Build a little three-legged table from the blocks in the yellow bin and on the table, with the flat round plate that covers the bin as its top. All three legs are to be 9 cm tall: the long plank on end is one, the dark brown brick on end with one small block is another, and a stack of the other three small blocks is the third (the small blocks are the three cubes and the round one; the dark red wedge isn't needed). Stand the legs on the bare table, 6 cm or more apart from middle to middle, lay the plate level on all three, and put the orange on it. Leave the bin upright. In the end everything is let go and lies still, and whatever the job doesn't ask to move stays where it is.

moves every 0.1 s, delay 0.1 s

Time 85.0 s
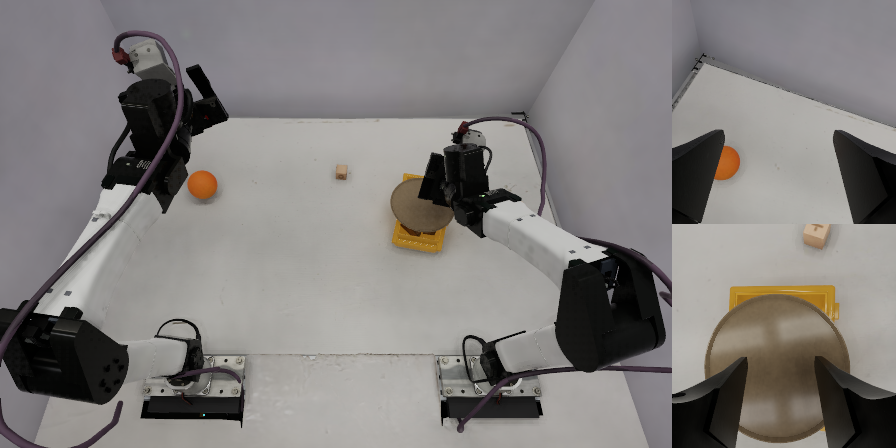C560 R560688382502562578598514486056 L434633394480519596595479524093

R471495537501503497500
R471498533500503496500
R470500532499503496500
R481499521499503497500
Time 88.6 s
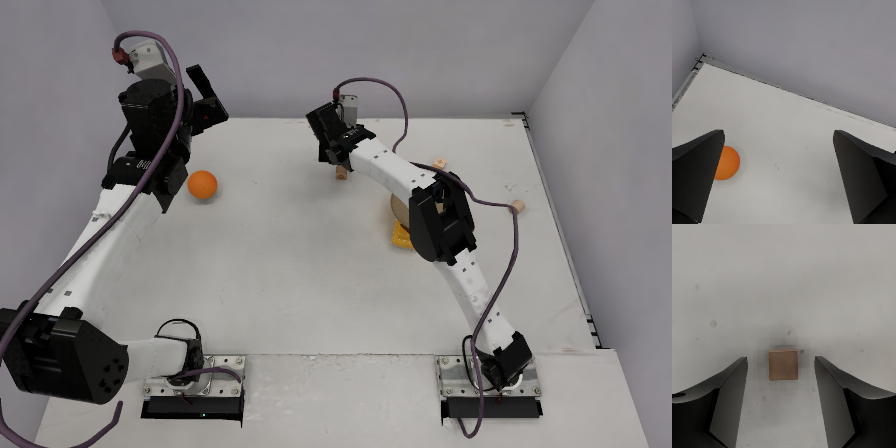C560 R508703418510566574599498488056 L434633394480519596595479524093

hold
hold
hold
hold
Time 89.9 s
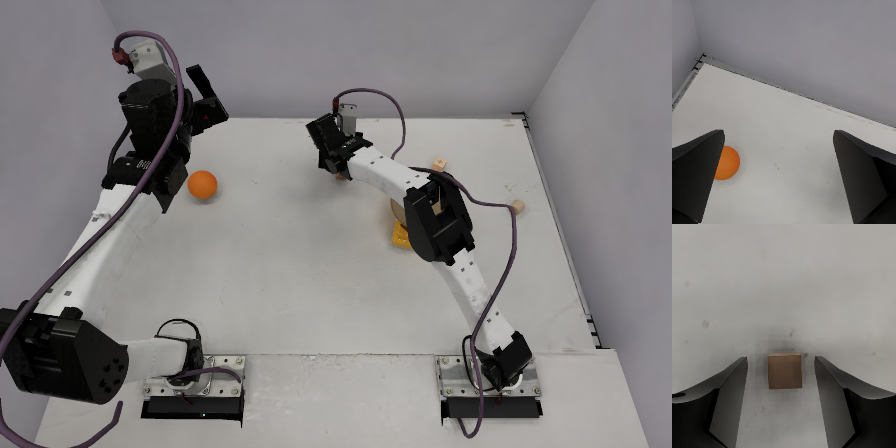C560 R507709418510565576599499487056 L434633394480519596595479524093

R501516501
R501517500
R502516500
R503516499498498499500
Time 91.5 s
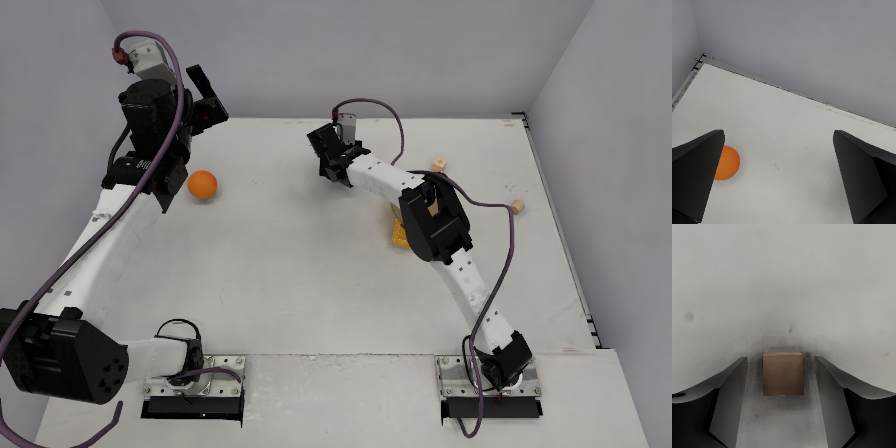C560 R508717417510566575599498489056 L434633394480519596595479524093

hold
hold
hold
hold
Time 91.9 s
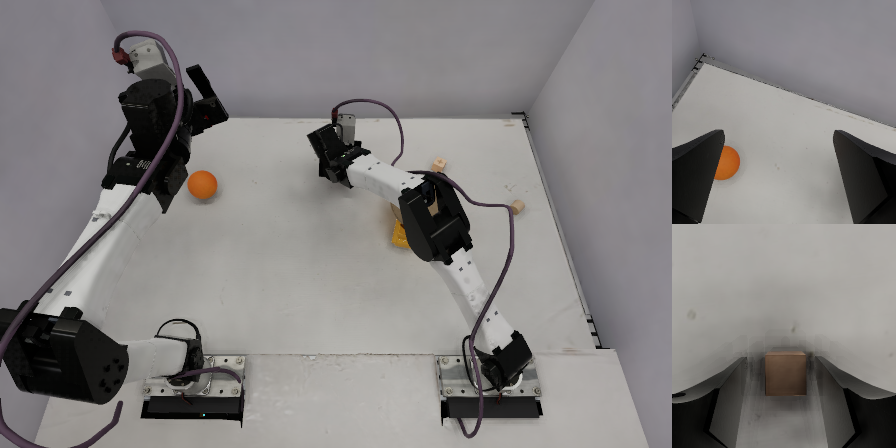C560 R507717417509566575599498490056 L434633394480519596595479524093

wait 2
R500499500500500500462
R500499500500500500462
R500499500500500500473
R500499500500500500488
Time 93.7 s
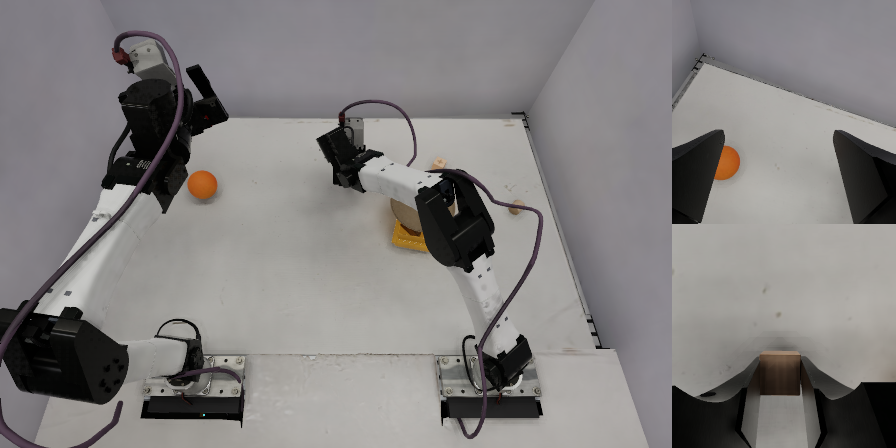C560 R514712407507569572600495495030 L434633394480519596595479524093

R499491495505496504490
R493489505506497505490
R493488506507498505490
R494489506506499504490
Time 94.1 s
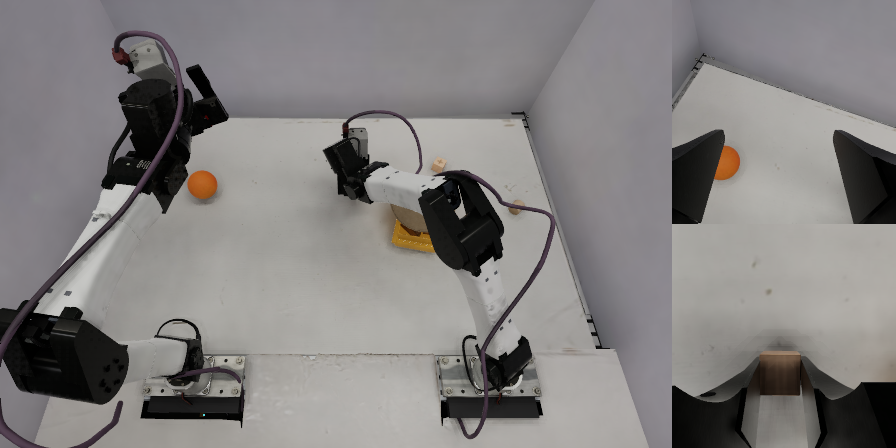C560 R516716402504569572600495499030 L434633394480519596595479524093

R494490506505499504490
R495491506505499504490
R495494506504499503490
R496496504503499502490
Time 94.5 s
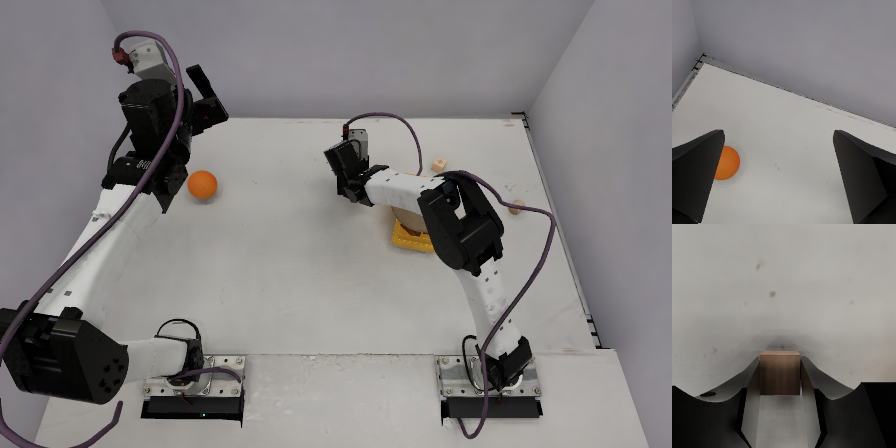C560 R515717403503568573600496499030 L434633394480519596595479524093

R496497504503500502490
R497500504503500502490
R497501503
R498501502
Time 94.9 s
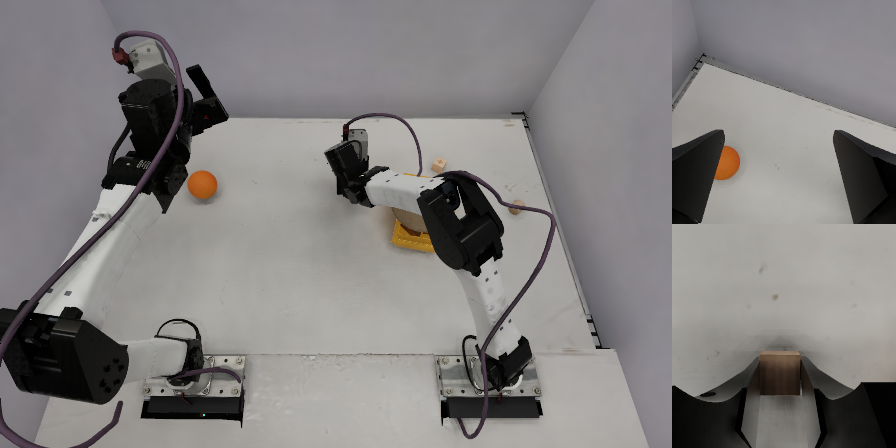C560 R515716404502567574600497499030 L434633394480519596595479524093

R498500502
R498500502
R499501501
R499501501
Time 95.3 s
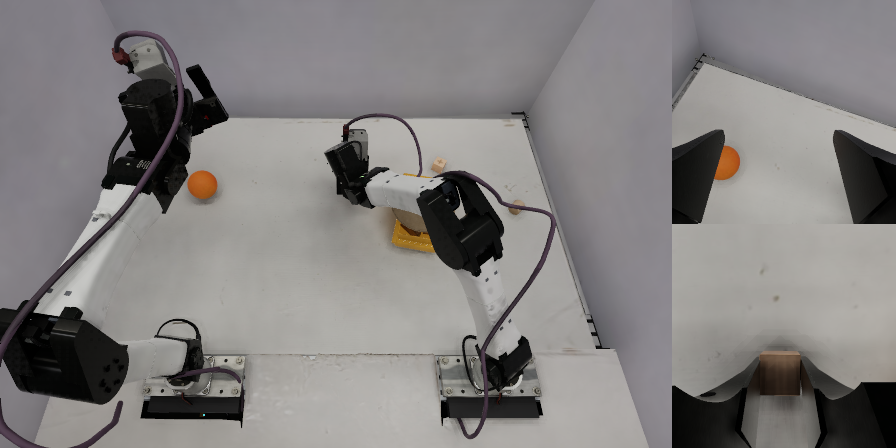C560 R514716404502566575600498499030 L434633394480519596595479524093

hold
hold
hold
hold
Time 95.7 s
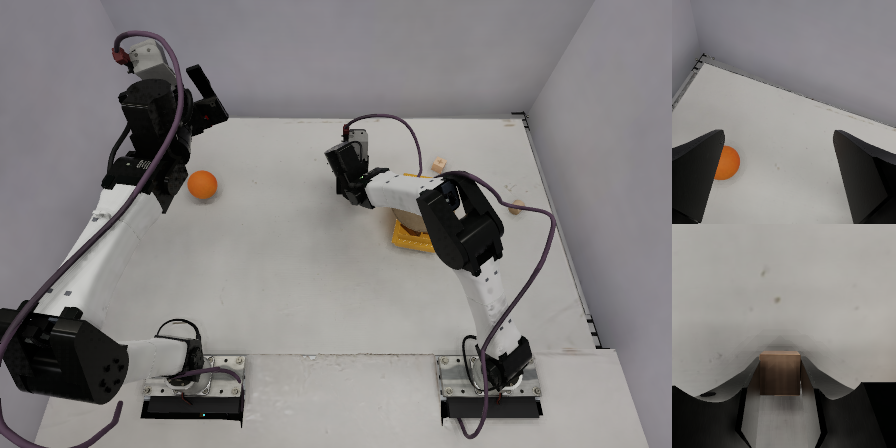C560 R514716404501566575600499499030 L434633394480519596595479524093

hold
hold
R500501500499500500526
R500501500499500500526
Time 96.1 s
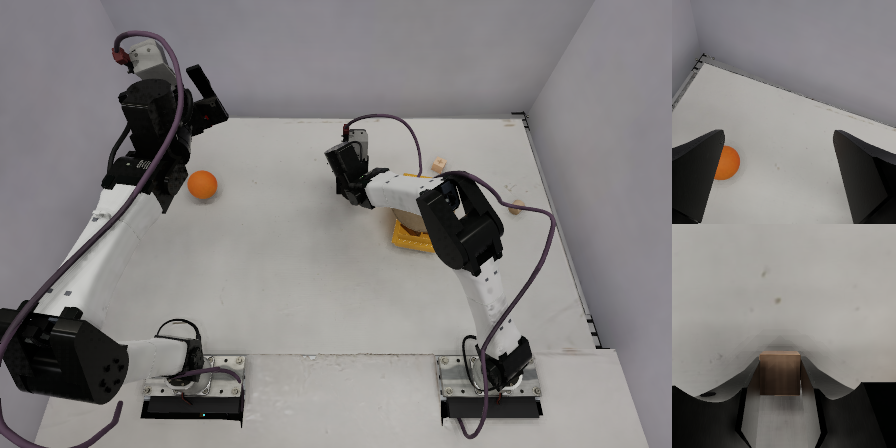C560 R514716404501566576600499499031 L434633394480519596595479524093

R500500500500500500523
hold
hold
hold
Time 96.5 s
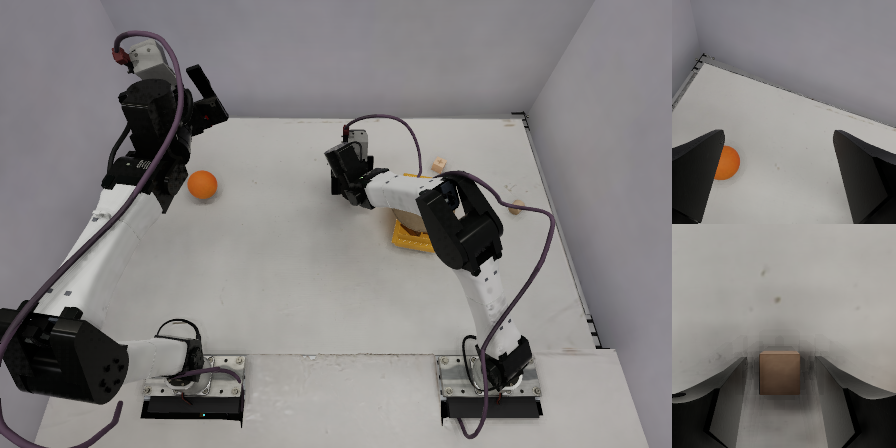C560 R514717404501566575600499499055 L434633394480519596595479524093

hold
R500496500 L503502501500502502500
R500492500 L506504502500503503500
R500480500 L515510505500508508460
R501468500 L523515507500512513460
R508456505499501502500 L531517510501516516460
R513442512499501504500 L534516512502518518486
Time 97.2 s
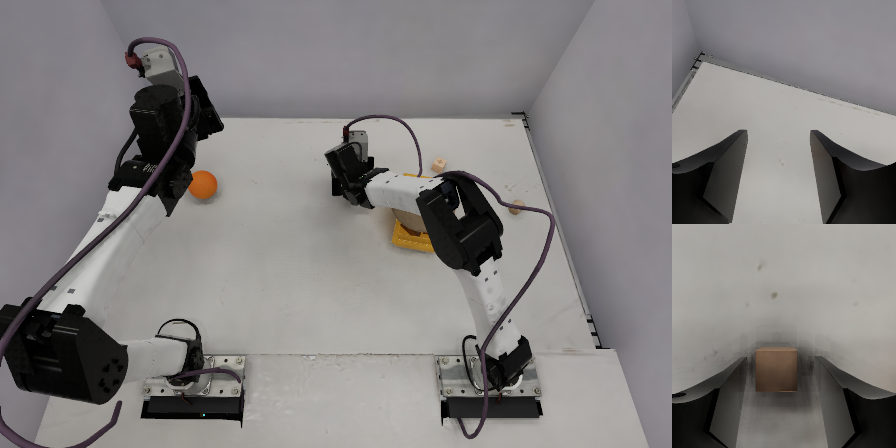C560 R515717403503568573600496500055 L438639394486521597598487517050

R513441514501502506500 L526509511503515515491
R523442518501503508500 L524505510505514514500
R529449517499503508500 L524503509506513514500
R531456516497503509500 L526504508506513514500
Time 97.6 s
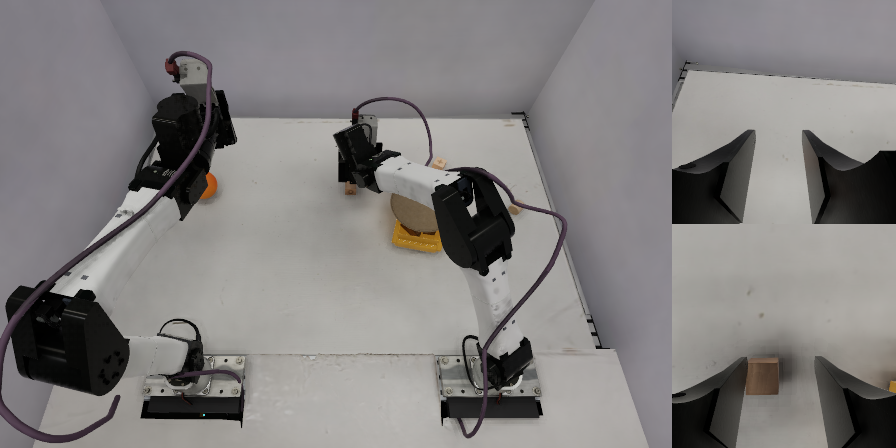C560 R521707408502569572600501497055 L445644396496520598600501504041

R534457518497503510500 L528507508506514515500
R535456517498503511500 L528508508506515515500
R532456514499502511500 L526506508506514514500
R533455513500502512500 L528506508507515514500
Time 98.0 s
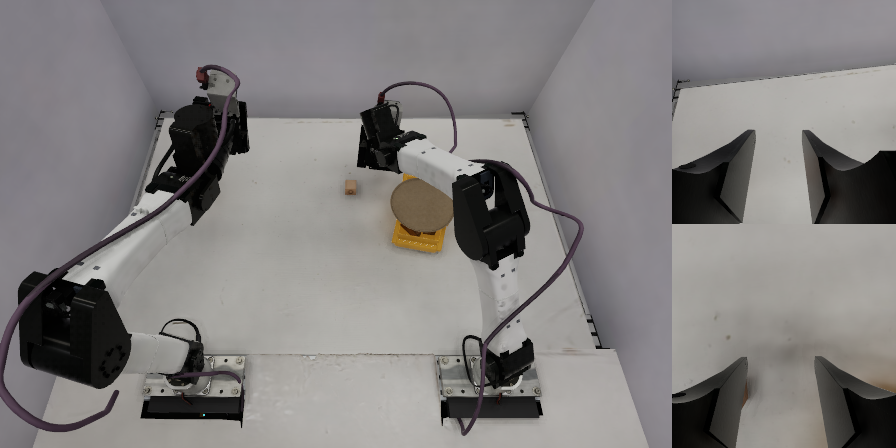C560 R533703414501573568599507491055 L452649398506520598599514491041

R534455513500502512500 L530506507508515515500
R531457512500502512500 L528506506508514514500
R533457512501502512500 L531508505509515515500
R534458510501502513500 L532508506510516515500
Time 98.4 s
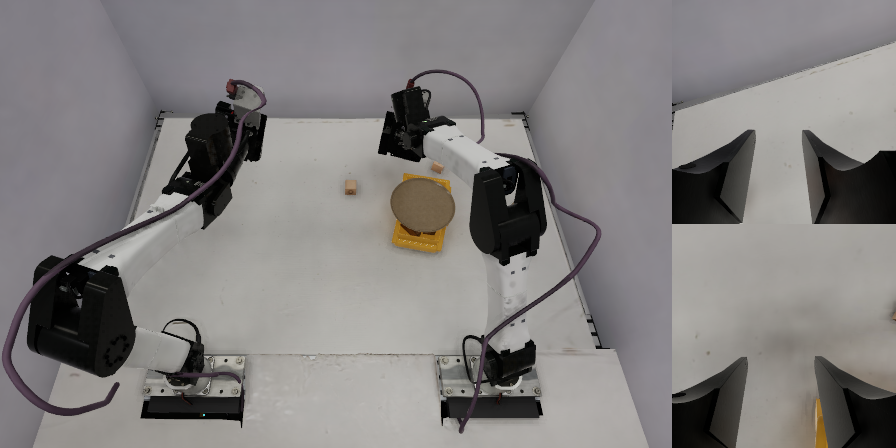C560 R544699418498575566598515486055 L458654399515519597595526480041

R526462506501501511500 L528504505509514513500
R519462505502500509500 L531505505510515514500
R511462504504500508500 L534506504512516515500
R504465502504499506500 L540510503514518517500
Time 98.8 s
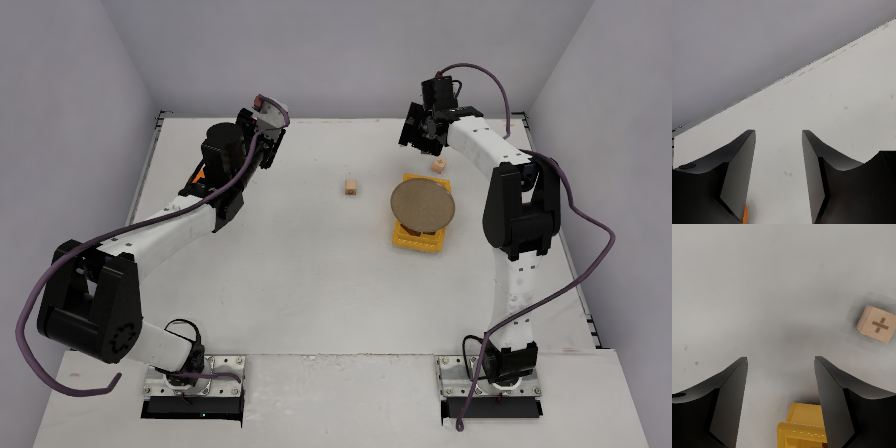C560 R554696421495577564596522481055 L466659400525517595587539470041

R499468500504499505500 L543514502514519519500
R496468500505499504500 L543513501515520519500
R497467501505499503500 L543508500517520518500
R498467502505500503500 L544506498519520517500
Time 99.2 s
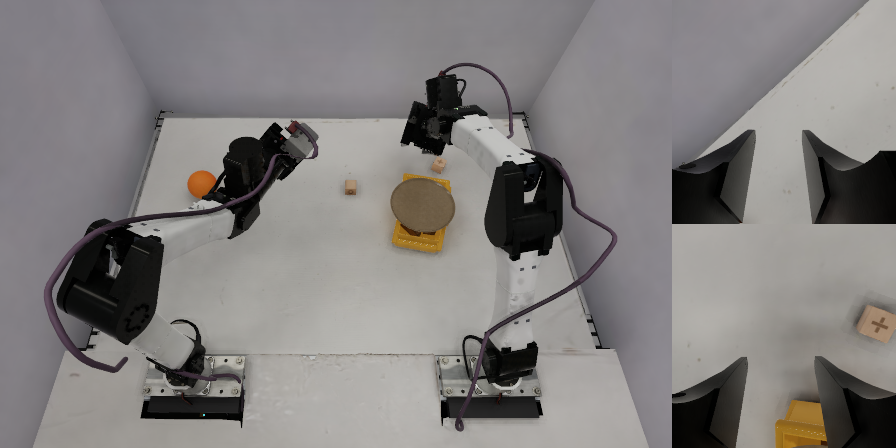C560 R554696420492577563595524482055 L477667400539517591572556459041

R498467502505500503500 L545507497519520517500
R499469502506500503500 L545508495520519516500
R499477502505500502500 L545508494521519516500
R500489501 L544508492522519515500
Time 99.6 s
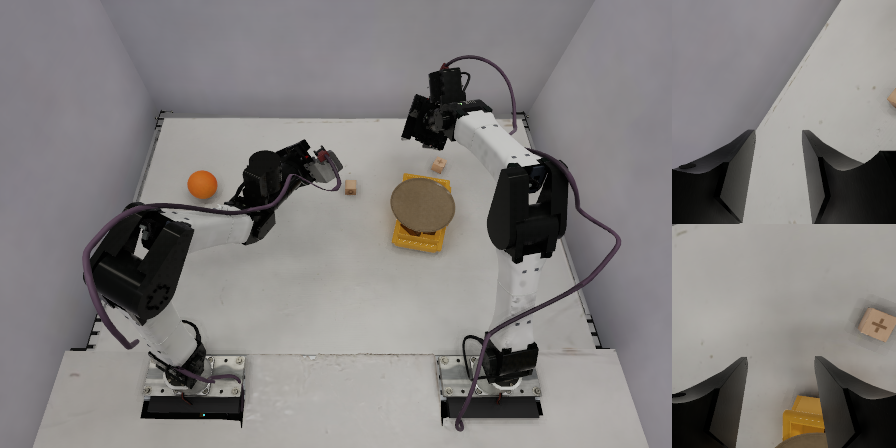C560 R554689421490575566595526484055 L490674399553514584552572455041

R501503501 L545508491522519514500
R501511501 L545507489523519513500
R501511501 L545506488523519513500
R501511500 L546505486524519512500
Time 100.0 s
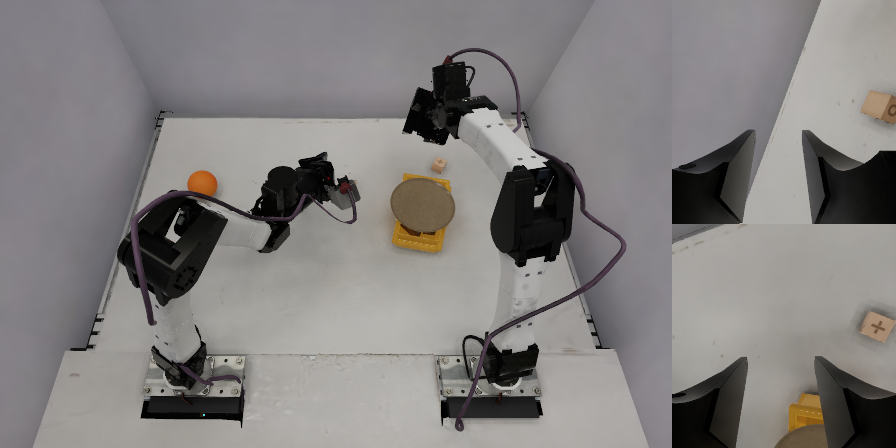C560 R554685421490573568595528485055 L502682397565512575532585459041

R501511500 L546503485525519511500
R501511500 L547501484526518510500
R501511500 L547498484527518509500
R500510500 L536489490523514505500
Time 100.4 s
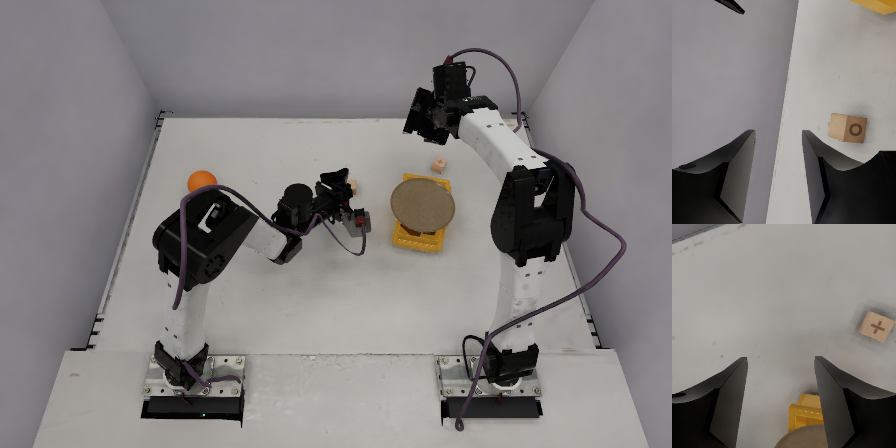C560 R554685421490573568595528484055 L515692391577512563510595470041

R500509500 L534488490523513503500
R500506500 L532488490522512502500
R500503500 L531490490520511502500
L529496488517511502500
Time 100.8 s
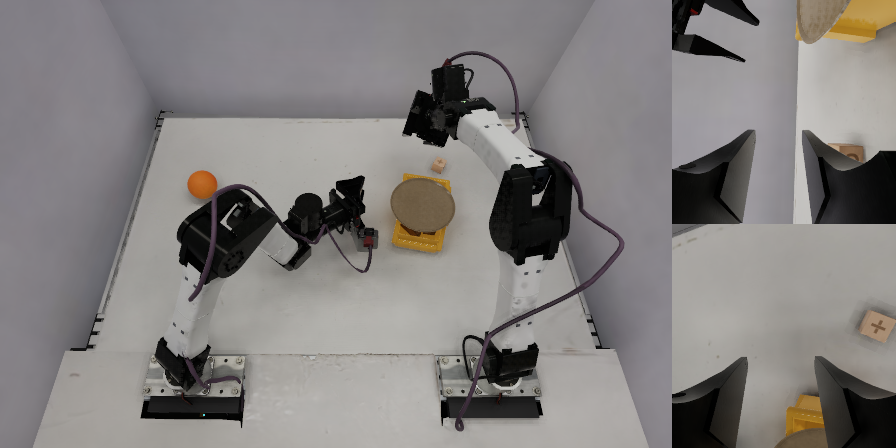C560 R554687421490574567595527484055 L522694388582508556503598483041

L524496490515509501500
L520494494514508500500
L516493496512506499500
L513493497509505498500
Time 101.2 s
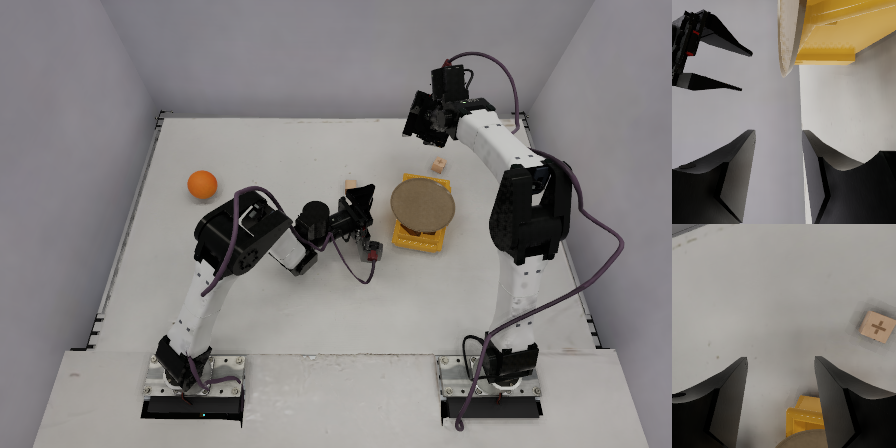C560 R554688421490574567595527484055 L528698385587507550497600493041

L510492498507503497500
L509494498506503497500
L508496499506503497500
L508495499505503497500
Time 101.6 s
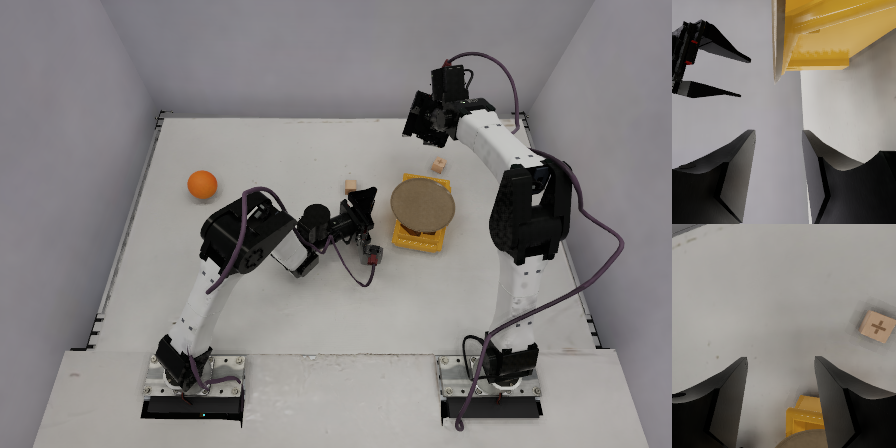C560 R554688421490574567595527484055 L529700384587506549496600495041

L508495500505502497500
L507494500505502497500
L508491500505502496500
L507491500504502497500
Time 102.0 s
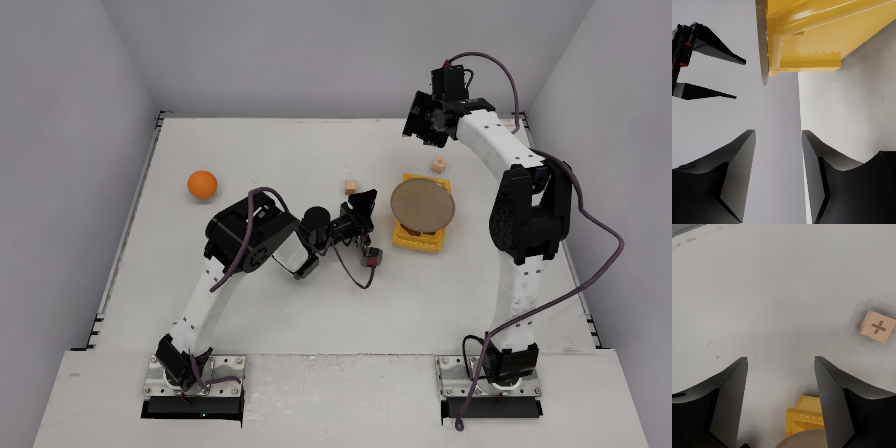C560 R554688421490574567595527484055 L529702384587505548496600496041

L507489500504502497500
L507488500504502497500
L507488500504502497500
L507488500504502497500
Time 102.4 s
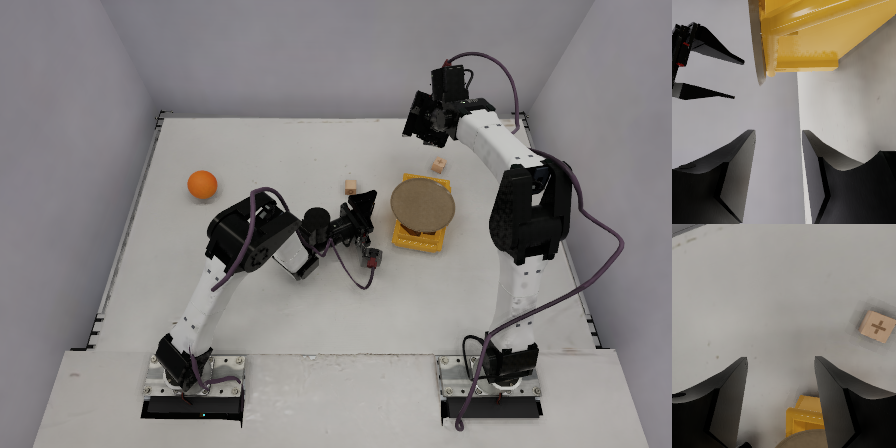C560 R554688421490574567595527484055 L529702384587505548497600496041

L507490500504502497500
L505494499502501498500
L502499499
L500502499
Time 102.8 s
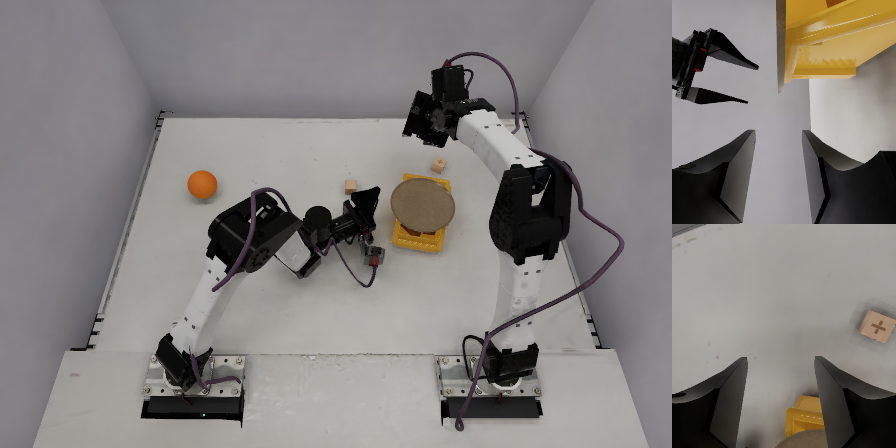C560 R554688421490574567595527484055 L531699385588501547499600500041

L499502500
L499502500
L499502500
L499502500
L499502500
L499502500
L499502500
L499502500
L499502500
L499502500
L499502500
L499502500
L499502500
L499502500
L499502500
L501502499
L503503499
L508503498
L513503498
L517502498
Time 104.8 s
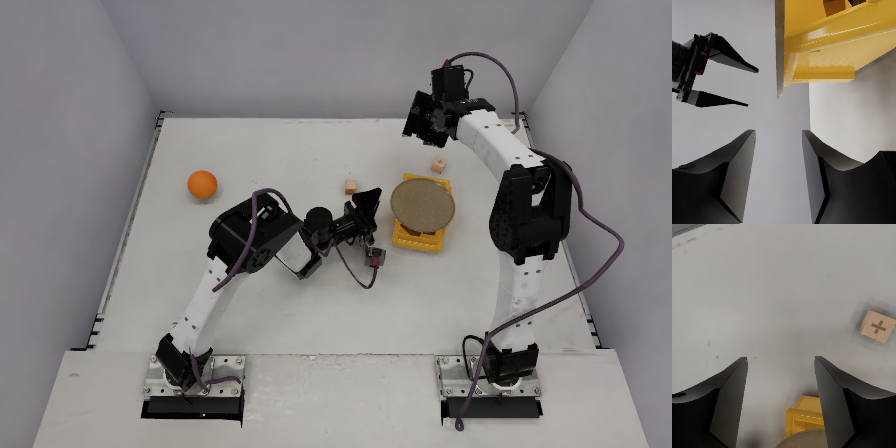C560 R554688421490574567595527484055 L532699383589501546499600499041

L519500501
L517497503
L515497505
L511498505
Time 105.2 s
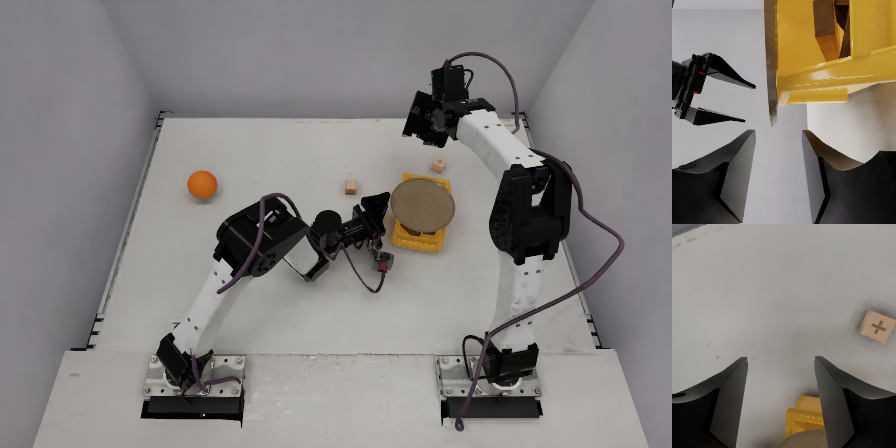C560 R554688421490574567595527484055 L537700381589501545499600499041

L510498505
L509499505
L510498504
L510498504
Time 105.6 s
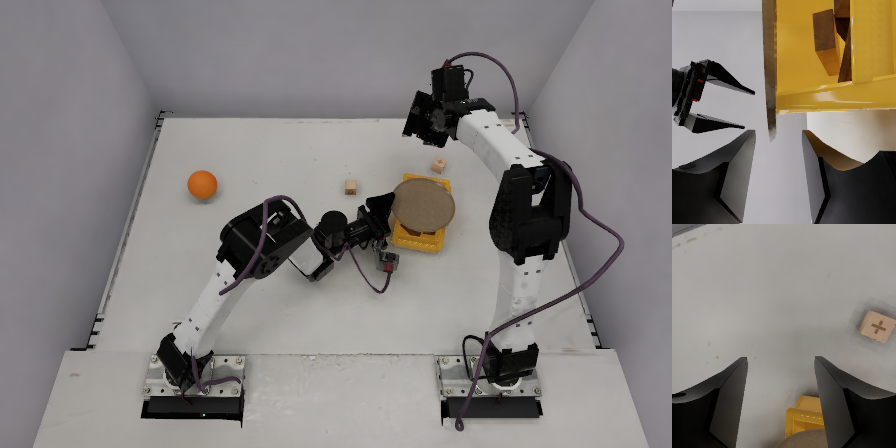C560 R554688421490574567595527484055 L540700381589502545499600499041

L508497504
L506497505
L504497505
L503497506
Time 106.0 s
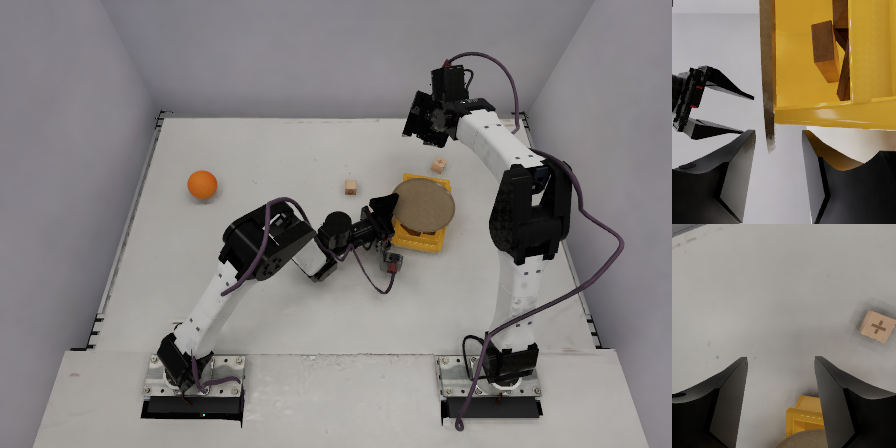C560 R554688421490574567595527484055 L542701381589502545498600499041

L502497505
L502497505
L502496505
L502497504
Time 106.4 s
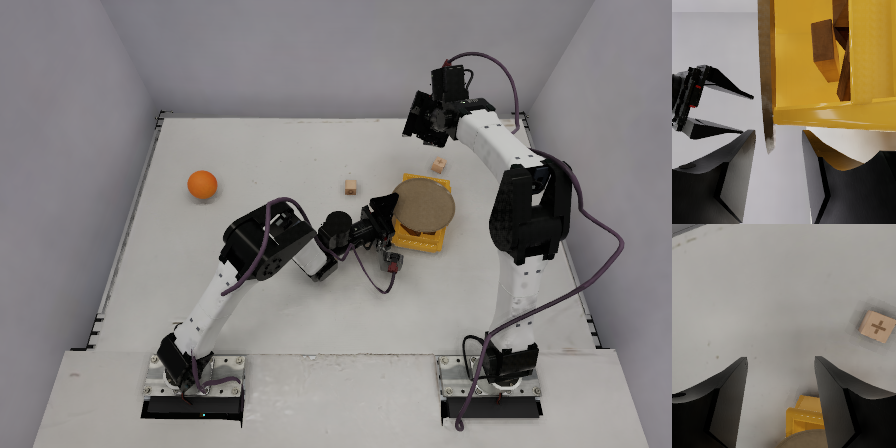C560 R554688421490574567595527484055 L542701382589502546498600499041

L501498503
hold
hold
hold
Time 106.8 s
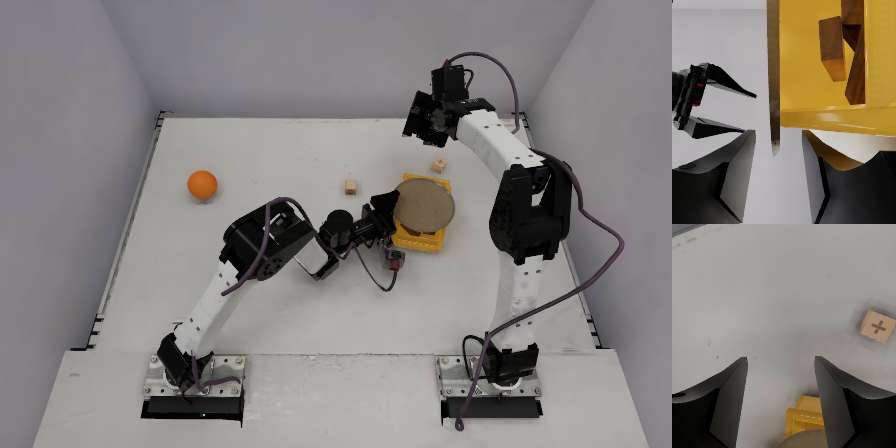C560 R554688421490574567595527484055 L542700383588501547499600499041

hold
hold
hold
L501499500501500500460
L501499499501500500460
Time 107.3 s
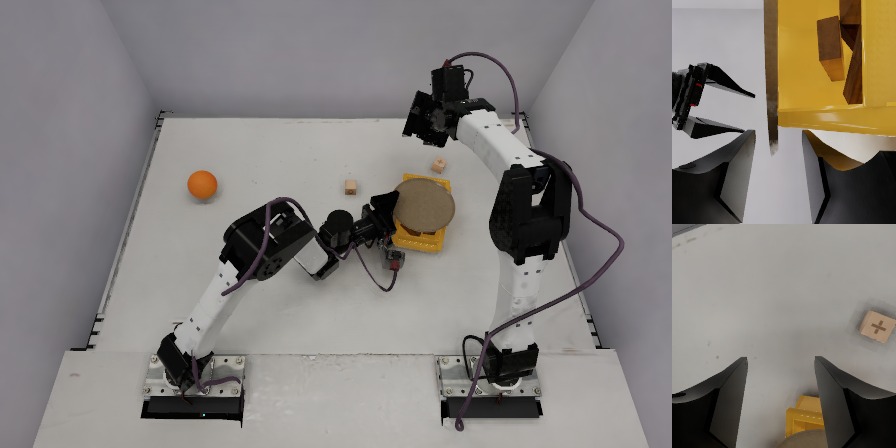C560 R554688421490574567595527484055 L542700383588501547499600499027

L500499500501500500474
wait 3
L500496499
L500492499
L499481500
L499469500
L491459507500498500497
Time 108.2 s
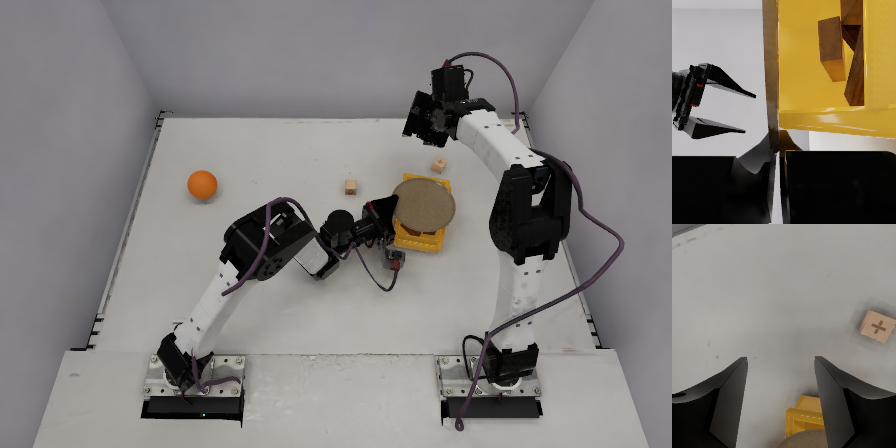C560 R554688421490574567595527484055 L543700383588502547498600499005

L483450514500495500497
L472452524502492498497
L464458532503489497497
L457469536503487497497
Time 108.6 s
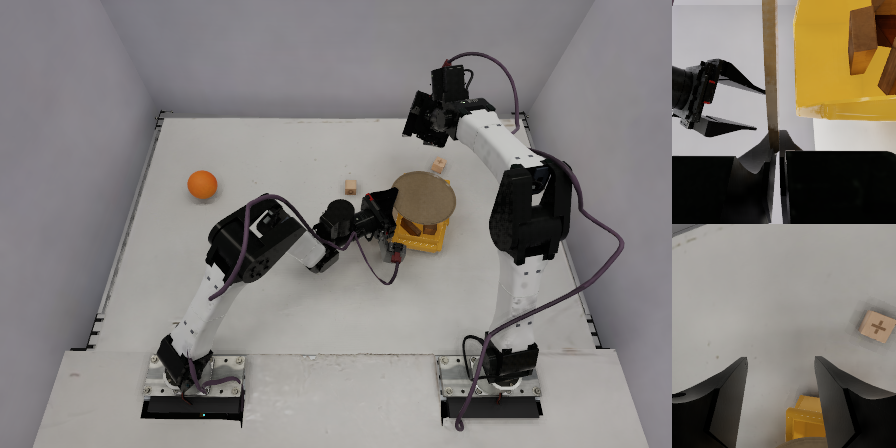C560 R554688421490574567595527484055 L540693385587505549496600497005

L454478535502487498497
L455477531503487498497
L457471530504488497497
L469467521505491496497
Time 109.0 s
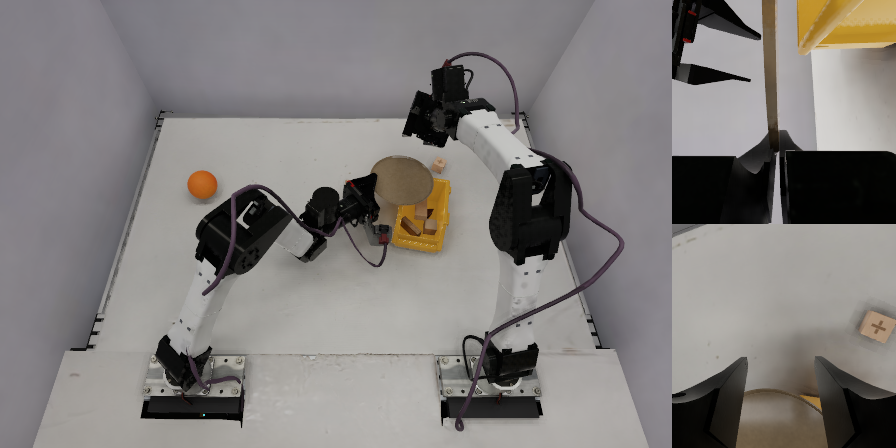C560 R554688421490574567595527484055 L528694396580507559495600494005

L467465520506491496497
L464464521506490496497
L458465524506489496497
L452465526506488496497
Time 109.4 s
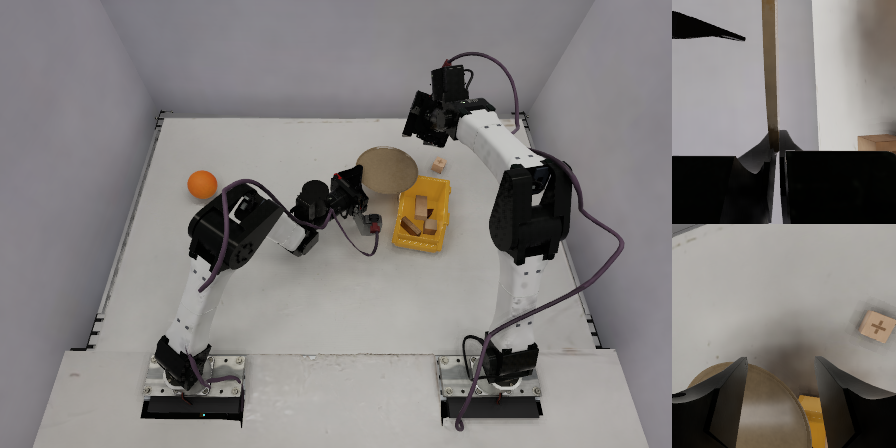C560 R554688421490574567595527484055 L519694402575508566495600494005

L449465527506487496497
L449465525507487496497
L451464522507487496497
L451464520507487497497
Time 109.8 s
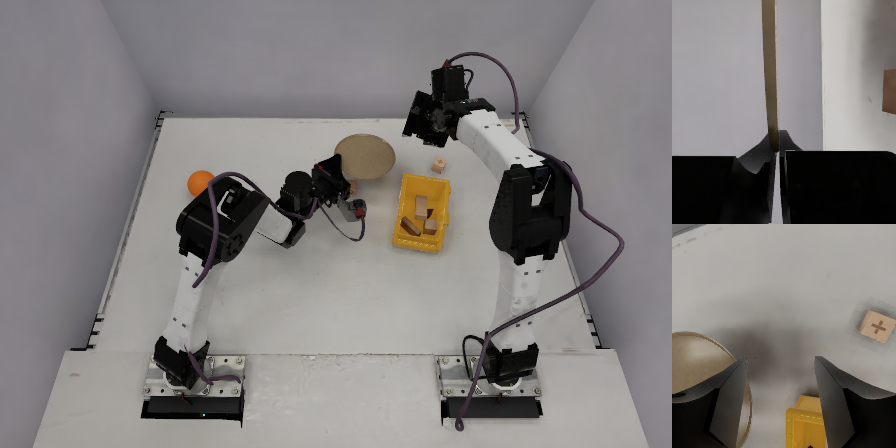C560 R554688421490574567595527484055 L505693411566508575496600493005

L451464519507487497497
L449462518507487497497
L448463517507487497497
L448465515507487497497
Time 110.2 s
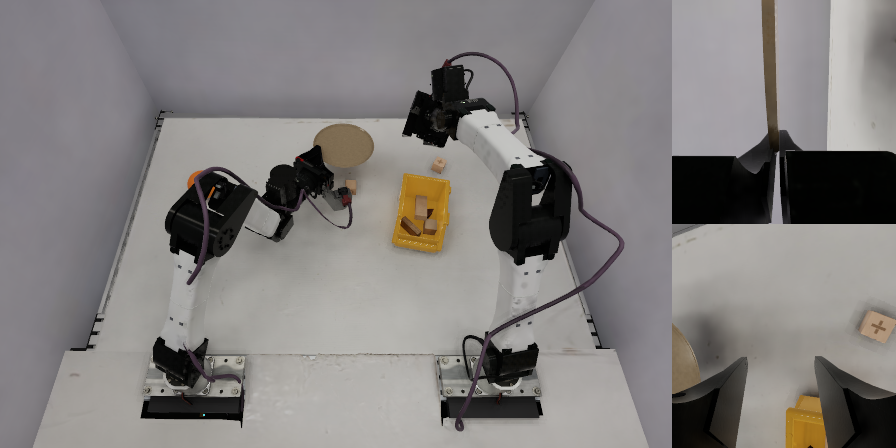C560 R554688421490574567595527484055 L492692417556508582496600493005

R500499497499499499500 L447466514507487497497
R500499494 L447467512507487498497
R500499491499498498500 L447466511507488498497
R500498481499495497536 L447464510507487498497
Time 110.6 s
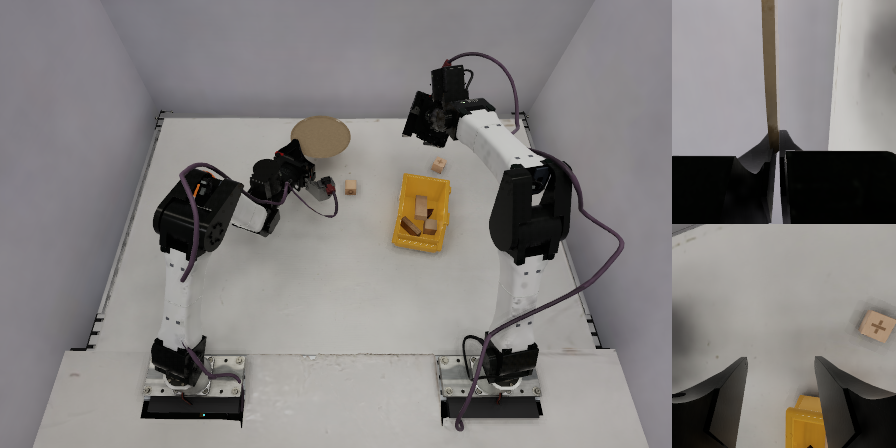C560 R554688421490574566595527484055 L477692422546508589497600492005

R500493473499493495536 L447463508508487498497
R500485470501491494526 L447464507507487498497
R499478469503489494500 L447465505507487498497
R499479466502487493500 L446466504507487499497
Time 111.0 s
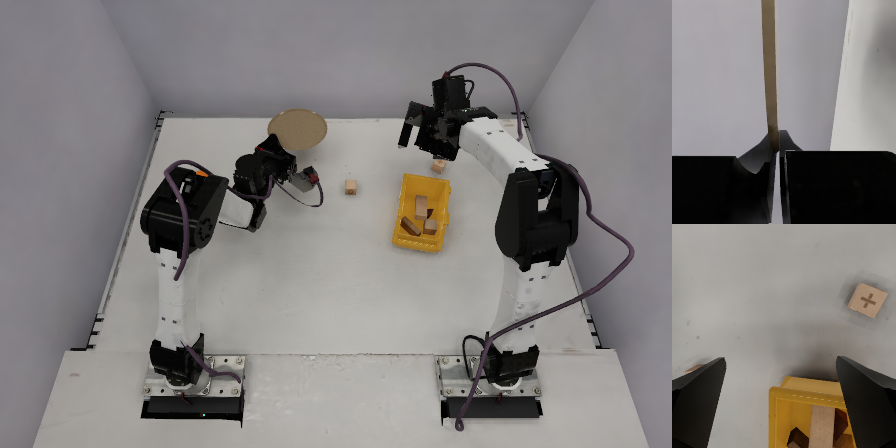C560 R556691412491578562596522486091 L463690425534508594498600493005

R497484464501486493500 L446466502507487499497
R496488463500485493500 L446467500507488499497
R496491460499485493500 L446467499507487499497
R496492459499485493500 L447466498507487499497
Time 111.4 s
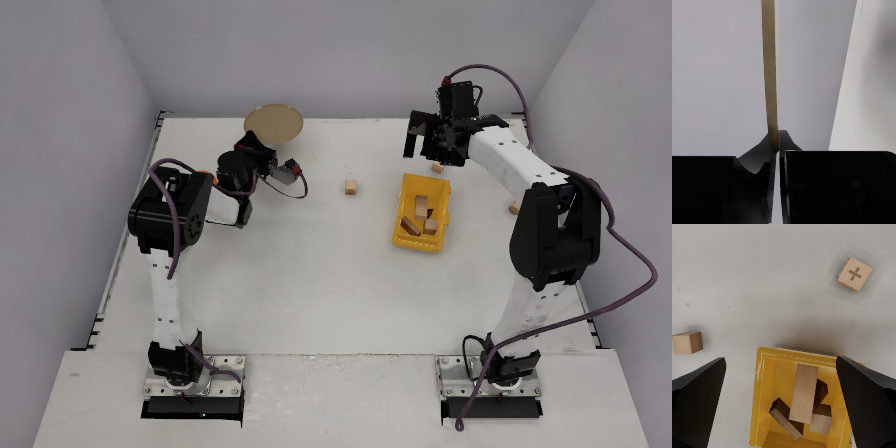C560 R558687400490578561599515496091 L446689427521508597498600492005

R497492456498484492500 L447466497507487499497
R497491454498483492500 L448466495507488500497
R498492456498483493500 L451466494507489500497
R498494460497485494500 L461468494507491500497
